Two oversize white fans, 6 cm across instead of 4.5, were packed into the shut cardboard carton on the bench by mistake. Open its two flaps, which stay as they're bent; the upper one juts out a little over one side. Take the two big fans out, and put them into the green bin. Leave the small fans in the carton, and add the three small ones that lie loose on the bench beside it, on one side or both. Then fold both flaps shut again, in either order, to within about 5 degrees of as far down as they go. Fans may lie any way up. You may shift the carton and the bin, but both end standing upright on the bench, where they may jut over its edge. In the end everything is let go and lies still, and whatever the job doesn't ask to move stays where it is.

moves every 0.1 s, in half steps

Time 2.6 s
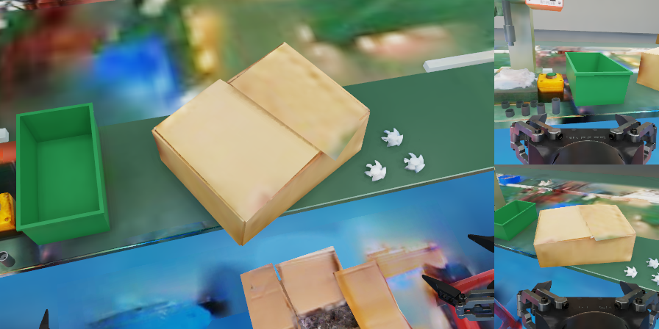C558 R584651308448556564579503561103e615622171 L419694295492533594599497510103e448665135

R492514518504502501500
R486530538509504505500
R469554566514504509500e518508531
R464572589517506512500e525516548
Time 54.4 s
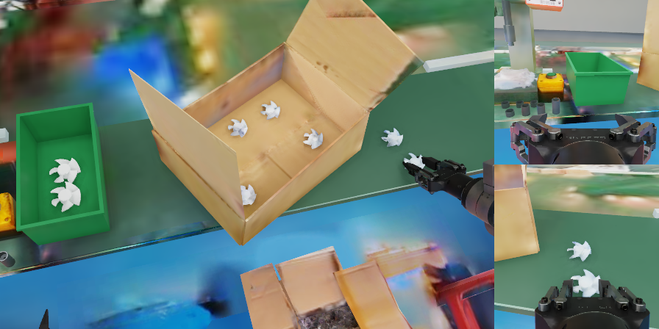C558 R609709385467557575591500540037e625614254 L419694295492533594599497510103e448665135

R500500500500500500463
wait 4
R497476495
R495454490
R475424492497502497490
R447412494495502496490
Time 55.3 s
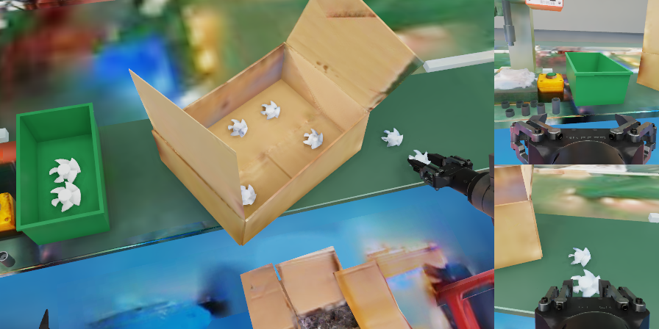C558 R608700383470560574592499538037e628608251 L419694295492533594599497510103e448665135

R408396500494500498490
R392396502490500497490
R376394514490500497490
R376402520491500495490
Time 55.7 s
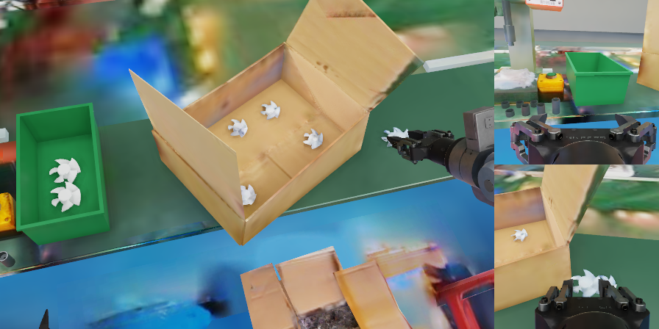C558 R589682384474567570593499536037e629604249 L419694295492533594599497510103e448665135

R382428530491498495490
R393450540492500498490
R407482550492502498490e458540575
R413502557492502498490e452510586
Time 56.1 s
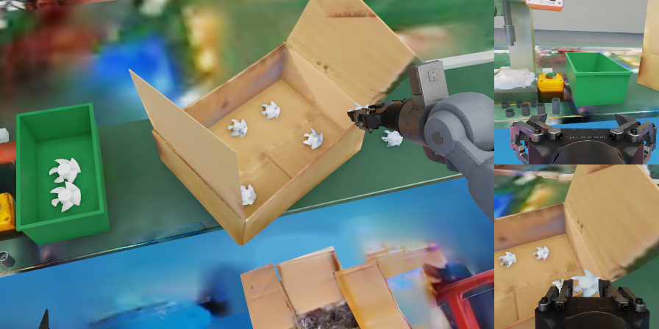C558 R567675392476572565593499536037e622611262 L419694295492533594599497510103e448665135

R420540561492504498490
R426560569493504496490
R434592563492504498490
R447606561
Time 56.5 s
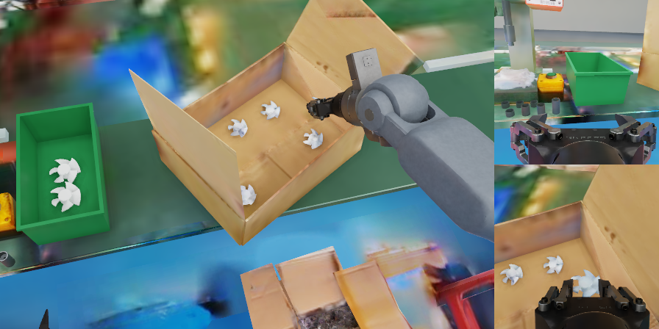C558 R550689405478575562594499535037e608616280 L419694295492533594599497510103e448665135

R471604545497504501490
R483594533e449524536
R498564527e464508527
R502542521
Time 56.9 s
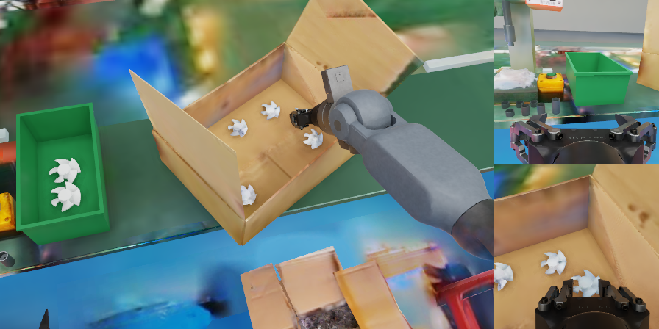C558 R546705411478576561594500534037e597621287 L419694295492533594599497510103e448665135

R506516514
R505506504
hold
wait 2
R503498499502500501519
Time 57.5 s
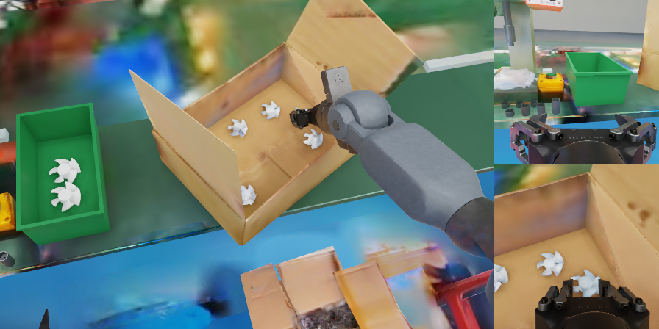C558 R546707412479576562594500533037e596621288 L419694295492533594599497510103e448665135

R503496499500500500519
R507474490500500500516
R510452482500502500505
R522414465503502499500e556450469
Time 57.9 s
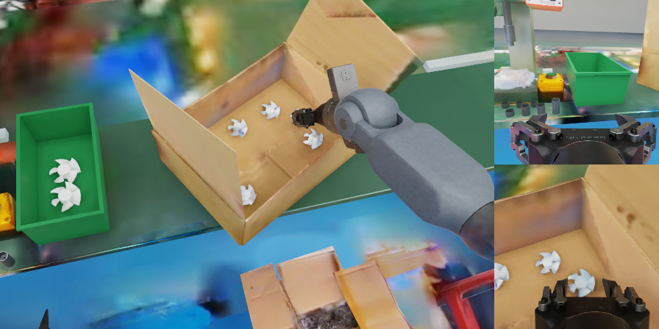C558 R549701409480576562595499532054e601618284 L419694295492533594599497510103e448665135

R522390448503500497500e568440456
R540386439506500495500
R544394432508498500500
R561418431510498503505
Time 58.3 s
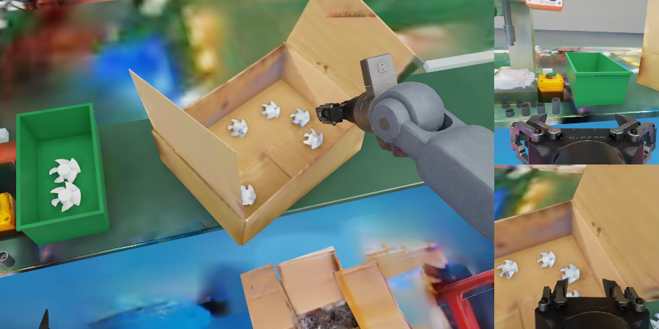C558 R560680396482574565595496531055e616608272 L419694295492533594599497510103e448665135

R572436437511500504505
R574470450511500506508
R575492461510498507505
R587524477510498507508
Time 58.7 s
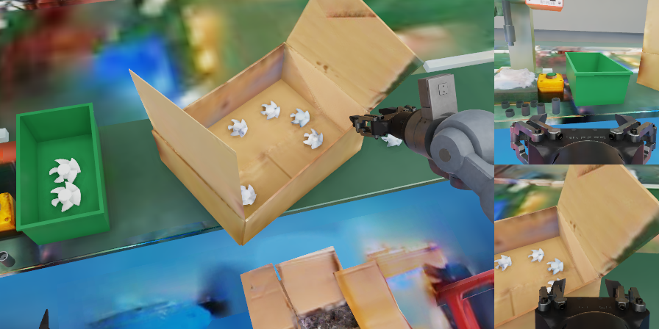C558 R575674388478567571595499531063e626603256 L419694295492533594599497510103e448665135

R595542490511500506506
R607572506511500506500
R612588523511500506500
R602596530508502500500
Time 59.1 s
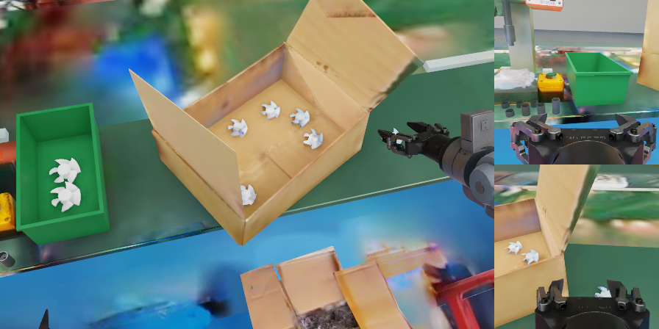C558 R591685389473559576594501533068e628603252 L419694295492533594599497510103e448665135

R582590534508500500500
R545568529
R533554523e482540524
R510522516e491526510
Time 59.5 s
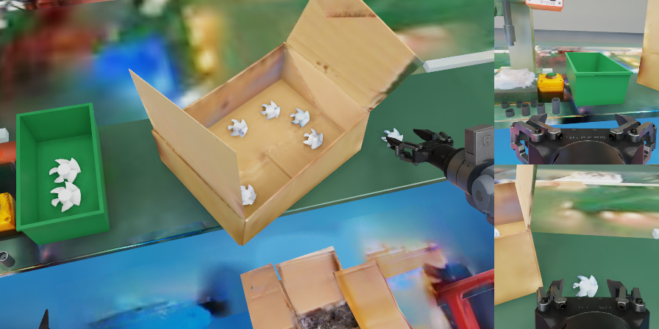C558 R601699396472556578594500534068e624610259 L419694295492533594599497510103e448665135

R505510504
R504498501
hold
hold
R498520514
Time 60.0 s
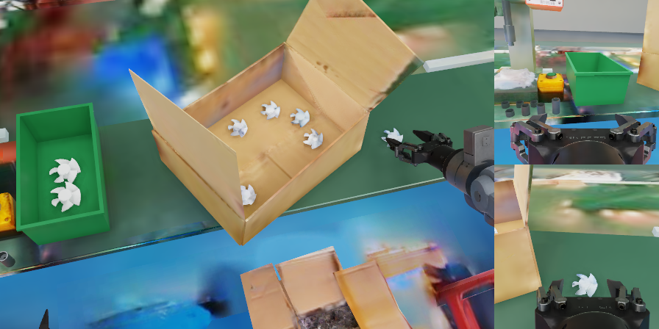C558 R601700396473557578594500533068e623611260 L419694295492533594599497510103e448665135

R494542525
R489550528
R499546525
R504526514500502500460
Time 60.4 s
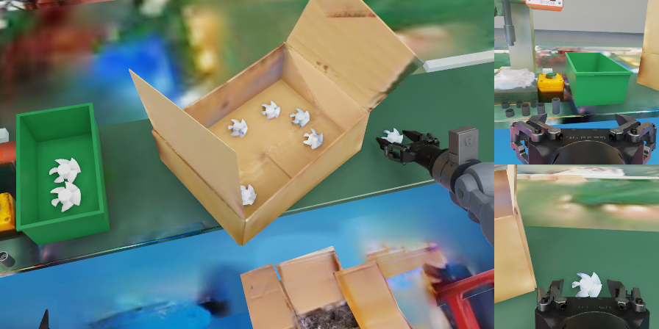C558 R599709401472556578594500533063e618617266 L419694295492533594599497510103e448665135

R506510502500502500460
R506500500501500498460
R502500501501500498461
R502500501500500500462
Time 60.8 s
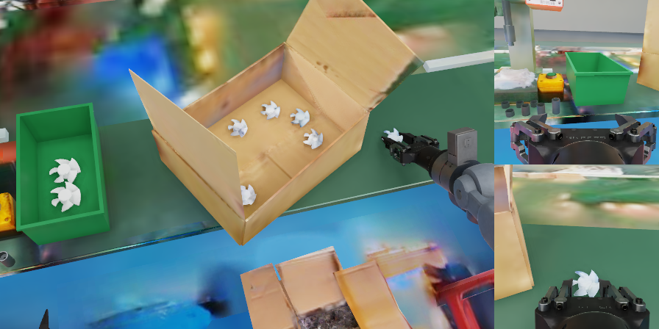C558 R600709402473556578594500533038e618618266 L419694295492533594599497510103e448665135

R500500500500500500462
R500500500500500500462
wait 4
R499476491
R497452482
R477416466496500499490
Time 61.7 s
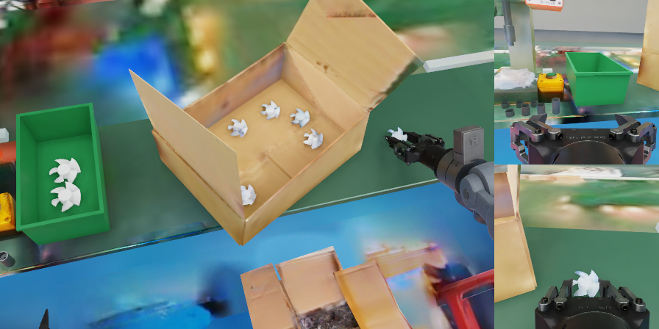C558 R601705399474557578595499532038e620615264 L419694295492533594599497510103e448665135

R450394451492500498490
R419380450492496498490
R405384447492496498490
R399402462492496498490
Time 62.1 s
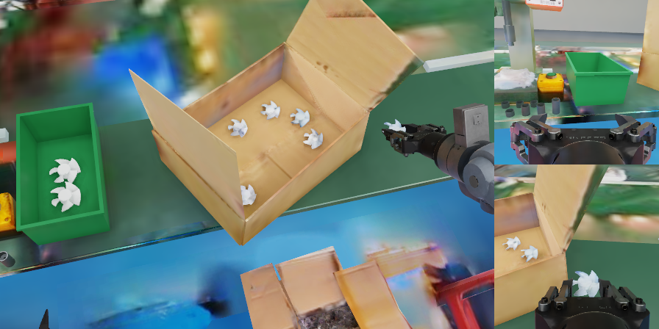C558 R588683388477564573595499531038e627603253 L419694295492533594599497510103e448665135

R396418476492496498490
R392446496492496498490
R393464508492496498490
R385496518490498497490e465546565
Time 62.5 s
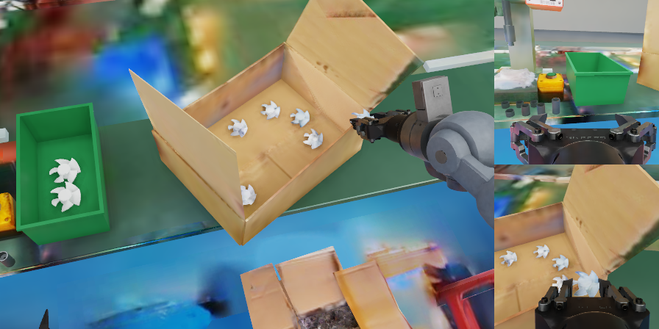C558 R568674387478570568595498533038e625605258 L419694295492533594599497510103e448665135

R387514527490500497490e453554575
R383554526490498499490
R394574532490498497490
R406596527492500498490
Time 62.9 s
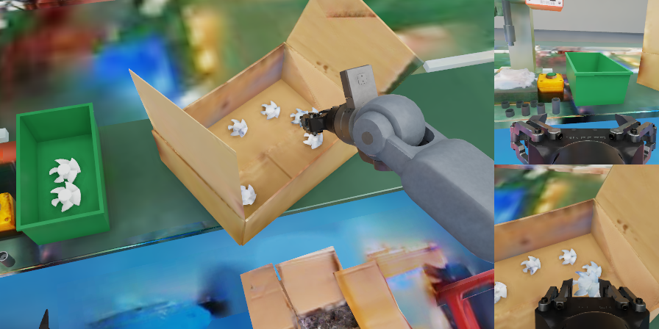C558 R544685393478574563594499534038e613616273 L419694295492533594599497510103e448665135

R417606524494502500490
R446600519
R464584520
R488562519e471506525
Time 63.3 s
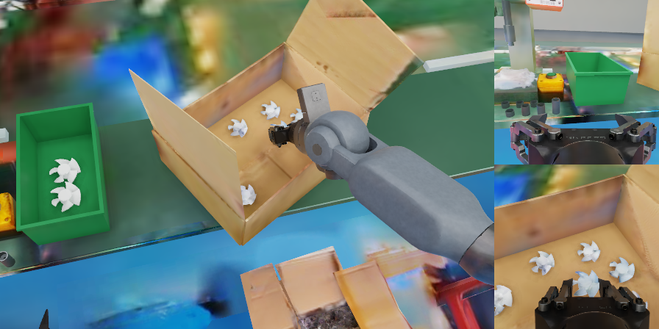C558 R533701397478575562594499534038e603624281 L419694295492533594599497510103e448665135

R494546513e479494521
R505516512
R500502506
R499498504
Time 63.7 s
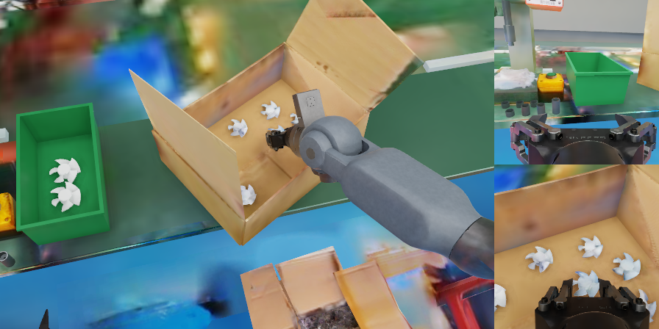C558 R532707398479576562594499533038e600623284 L419694295492533594599497510103e447665135

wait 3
R500496500499500502518 L517486514498504499500
R501494498499500502517 L536472526497510501500
R511472493500498500515 L565440552497518503500e427528540
R517450486501498498505e528462490 L584428566494522505500e408542567
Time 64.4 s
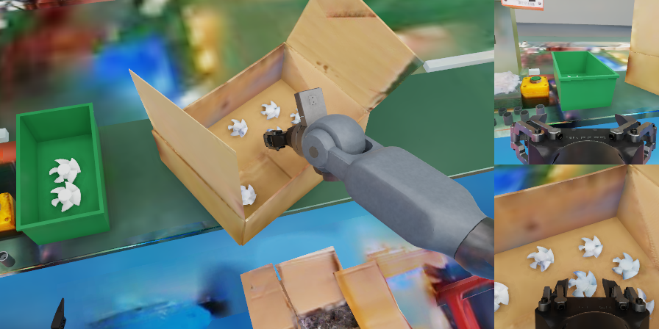C558 R533704397478576561594500534053e603621282 L428689301499537593600498502103e438669142

R542418486503494499500e548444475 L598410577496526505500
R562402482503488497500 L601410578497526503500
R596398482507488498500 L601406580497526503462
R601404479508486500500 L598412577496528507462e216422725
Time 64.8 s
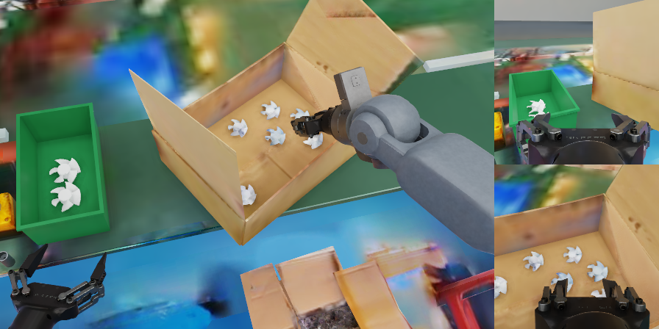C558 R547685393474574561591498542054e614610273 L449672316515540590599497485084e408672170

R617420474510486501483 L599420577491530510460e274392752
R622430473513486504483 L598416583490530512460e348378758
R630446474512486508469 L594412588493528510460e411374738
R632452481512486510478 L594410588495526509460e458372709
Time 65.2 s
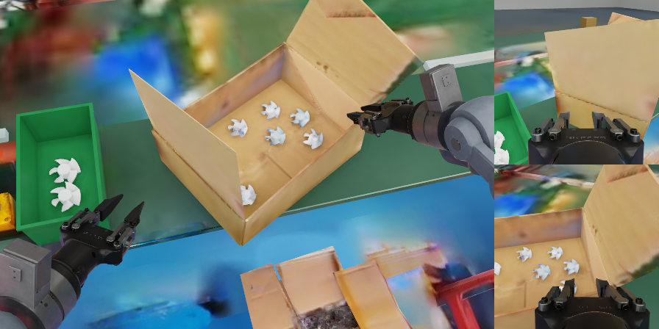C558 R571671388462567564585499553027e625602258 L470657331532548582594498465029e380651214

R625460502512488508474 L578420579498522508464
R612464516512488508484 L570432570496520505477
R585462537512488510485 L549456551497512503493e505416585
R574460552512492510494 L530468539499508504500e504436556
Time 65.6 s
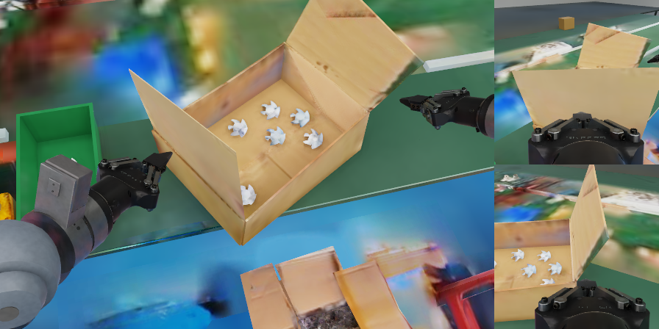C558 R589663392450558564579500562000e626602256 L484644343541550576588500453000e380633238

R544450573512490510500 L514490517
R534444586513488511500 L501494509
R521452574512492510500e450530579 Le486462504
R526470552506498506500e459524556 Le484450505
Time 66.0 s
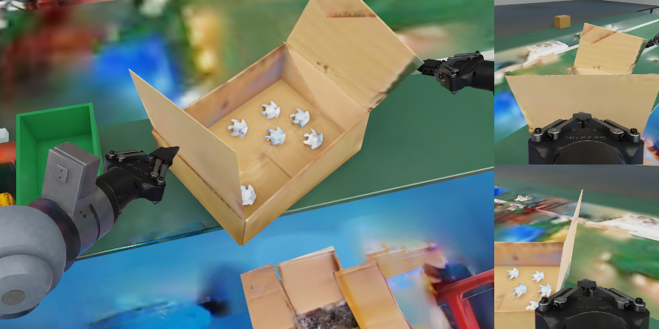C558 R592654406440550563573500569000e618606269 L485643344542551575588500452000e379627241

R518486524 L495498503
R512496510
R506498502
hold
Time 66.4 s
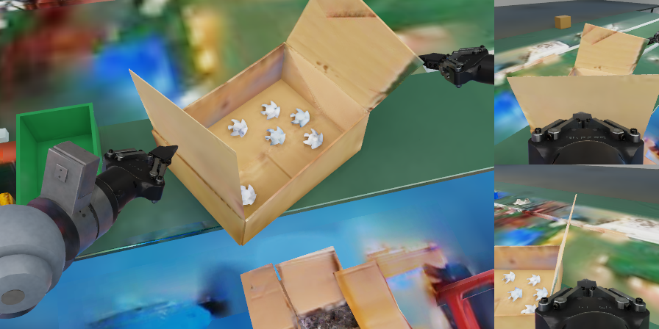C558 R594653408440549564573500568000e616607273 L485643344541551575588500452000e379624242

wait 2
L514500517
L528498532
L553498552497498501500e544470566
L564502568e559458579
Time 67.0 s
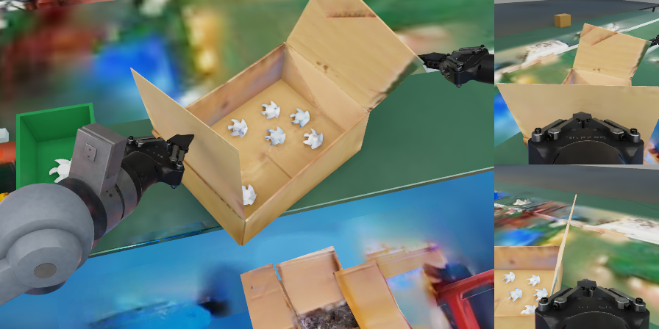C558 R594653408440549564573500568000e616607272 L493643352541552575588500452000e385622250

L572510577499500504500
L568528576497500503500
R483494486 L565544573495498503500
R465490472499500497500 L562556570495498503500e573472554
